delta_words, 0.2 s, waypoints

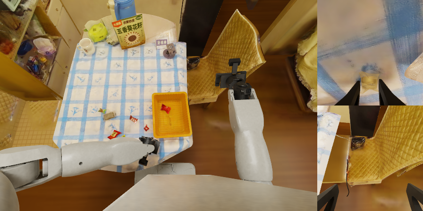R 353 693 439, 10 61 79, 99 -15 -1, 89. L -43 910 115, 4 99 16, -95 -1 31, 24. Base. Head 0 69. Camera 932, 0 93 36, 100 0 0

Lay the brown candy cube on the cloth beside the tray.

R right 0 L right 2 up 3 near 2 tipaway 0 open 26 B500500500
